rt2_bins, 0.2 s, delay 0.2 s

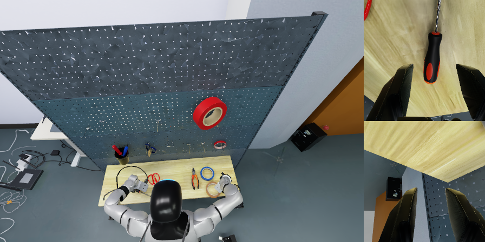R 302 -354 106, 48 -33 -81, 69 71 12, 30. L 254 266 72, 4 13 -99, -95 30 0, 47. Camera -91 -58 1198, 63 0 -77, -1 -100 -1

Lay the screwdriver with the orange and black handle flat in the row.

0 128 128 128 128 128 128 160 128 126 128 124 130 122 110
